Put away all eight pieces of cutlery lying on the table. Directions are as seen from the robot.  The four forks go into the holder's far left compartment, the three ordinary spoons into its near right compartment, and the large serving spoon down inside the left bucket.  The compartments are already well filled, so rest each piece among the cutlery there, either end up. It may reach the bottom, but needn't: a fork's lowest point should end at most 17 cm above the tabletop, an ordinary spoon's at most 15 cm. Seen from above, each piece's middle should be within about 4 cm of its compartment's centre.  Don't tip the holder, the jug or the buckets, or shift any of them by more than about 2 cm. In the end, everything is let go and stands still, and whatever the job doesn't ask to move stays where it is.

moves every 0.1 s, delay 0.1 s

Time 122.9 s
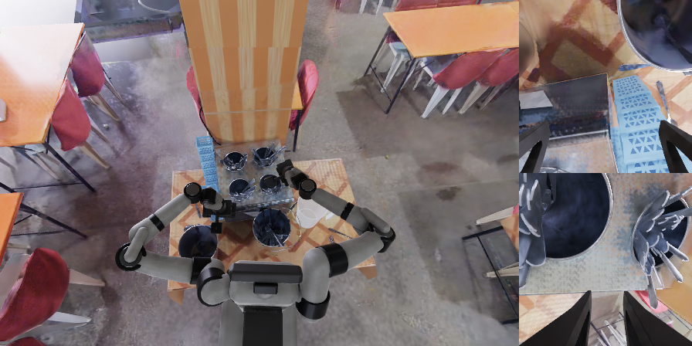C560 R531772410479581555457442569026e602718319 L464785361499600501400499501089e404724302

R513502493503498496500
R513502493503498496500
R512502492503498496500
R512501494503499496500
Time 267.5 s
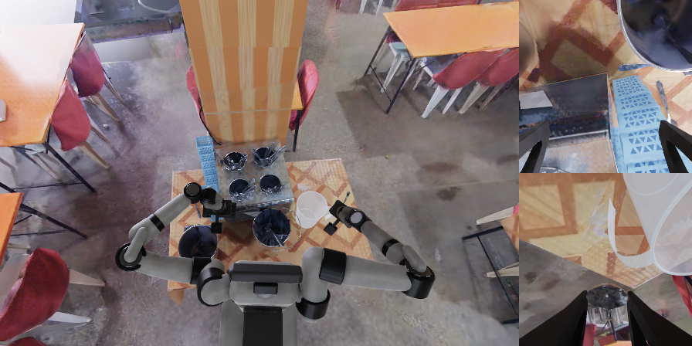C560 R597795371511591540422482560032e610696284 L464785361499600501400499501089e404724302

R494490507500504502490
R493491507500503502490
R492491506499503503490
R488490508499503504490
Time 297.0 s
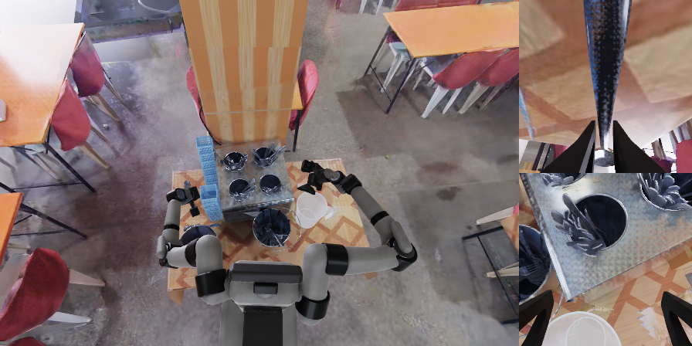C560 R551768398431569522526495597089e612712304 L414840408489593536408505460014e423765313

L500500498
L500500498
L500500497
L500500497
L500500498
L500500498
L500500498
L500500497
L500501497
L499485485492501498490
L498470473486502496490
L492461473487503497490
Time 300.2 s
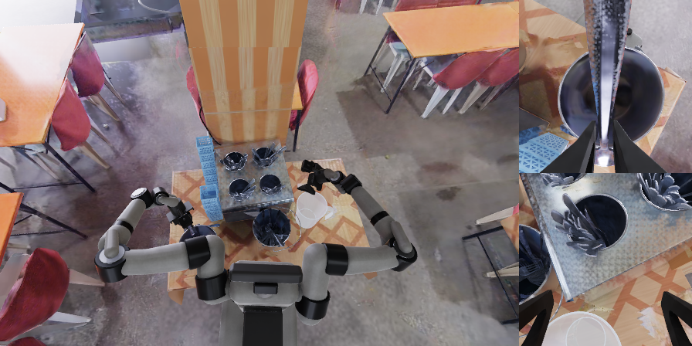C560 R551768398431569522526495597089e612712304 L436775341536582456421502439014e406695291

L518495473490493494490
L520505473490493493490
L518509477491494493490e503493504
L512519484494496496490e499502509
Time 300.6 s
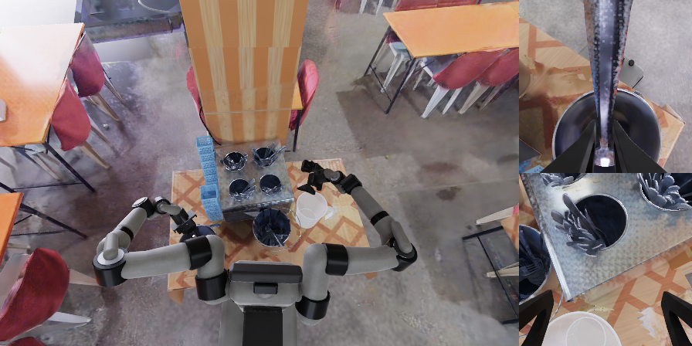C560 R551768398431569522526495597089e612712304 L443774331546572449426500433014e407691289

L506530490497498498490
L504537490
L505524496
L504524498
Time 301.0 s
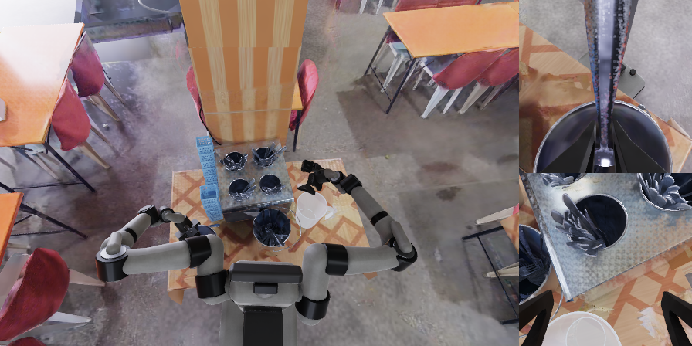C560 R551768398431569522526495597089e612712304 L446785326549569447428499431014e406696292

L502530499
L503538497
L503525498
L503524500
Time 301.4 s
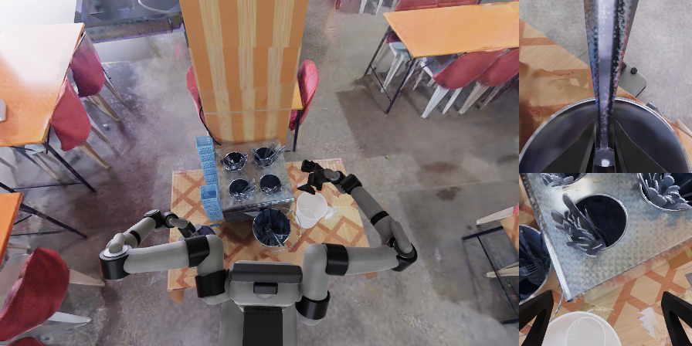C560 R551768398431569522526495597089e612712304 L447796325550569447428498431014e403704294

L501530501
L502536499
L504525497
L503520499
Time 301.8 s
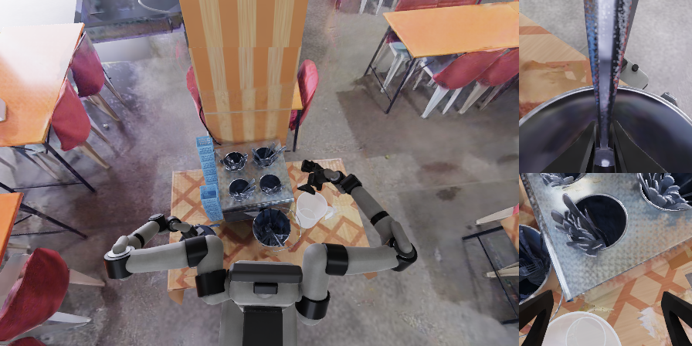C560 R551768398431569522526495597089e612712304 L447808325549569447428498431014e402714296

L500518502
L500518501
L502515499
L501512500
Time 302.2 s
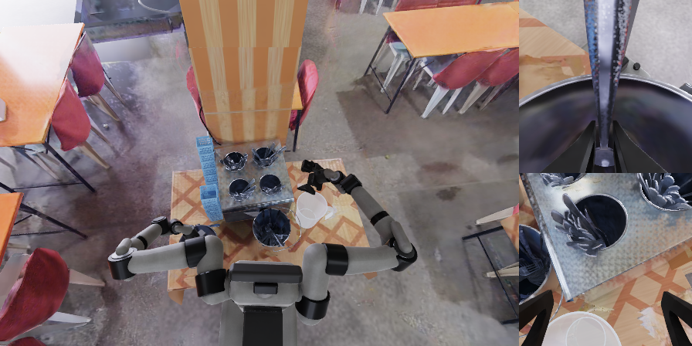C560 R551768398431569522526495597089e612712304 L447815325550569447428499431014e402721296

L500509501
L500508500
L500506501
L500506500
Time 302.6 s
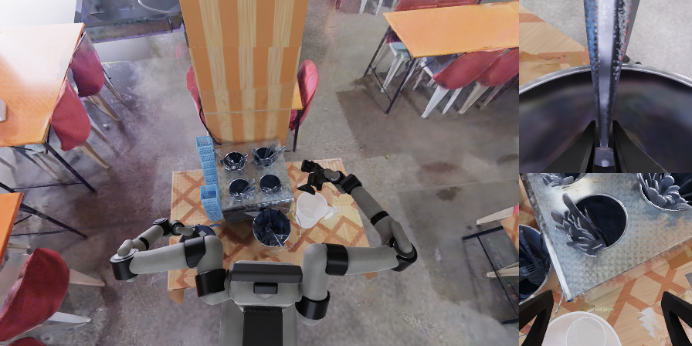C560 R551768398431569522526495597089e612712304 L448818325550569447428499431014e402724296

L500506501
L499506500
L499504500
L499502500
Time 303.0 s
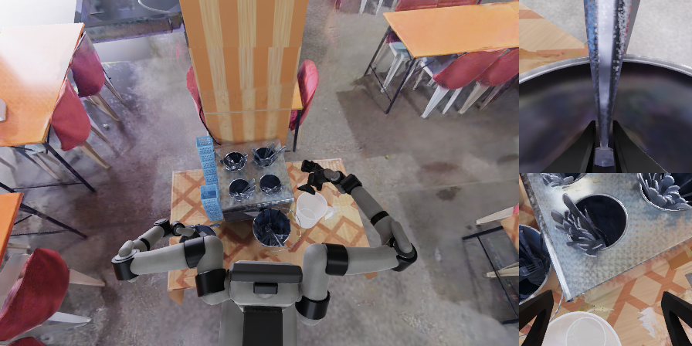C560 R551768398431569522526495597089e612712304 L448821325550569447428499431014e402726297

hold
hold
hold
hold
L500501500500500500514
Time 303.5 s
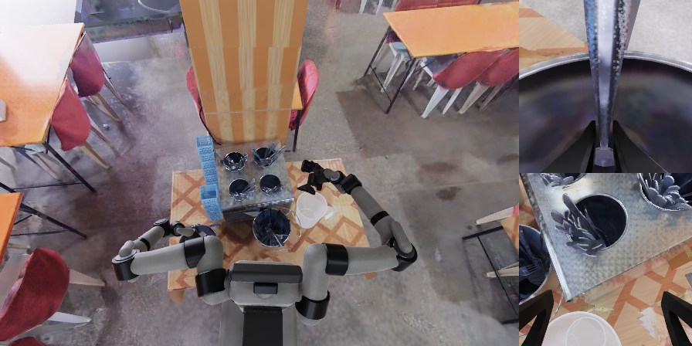C560 R551768398431569522526495597089e612712304 L448821325550569447428499430014e402727297

hold
hold
L500500500500500500492
L500501500
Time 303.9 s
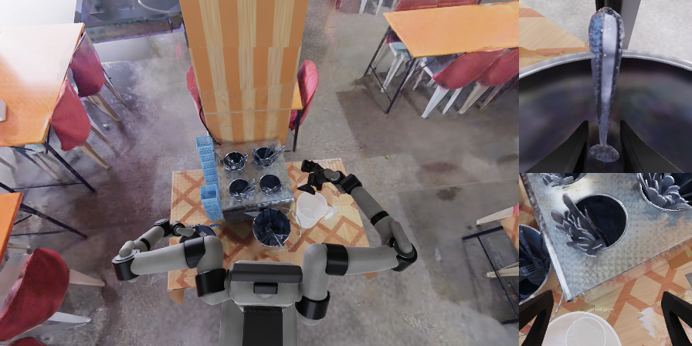C560 R551768398431569522526495597089e612712304 L448821325550569447428499430024e402727297

L500501500500500500504
L500501500500500500510
L500500500500500500506
hold
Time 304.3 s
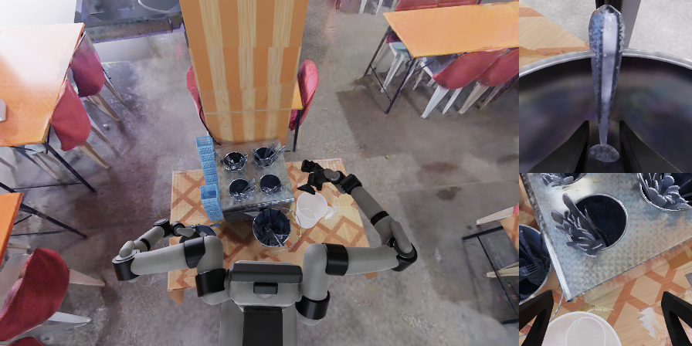C560 R551768398431569522526495597089e612712304 L448821325550569448428499430025e402726297

hold
L495478505
L490457510
L486442514
L486441514
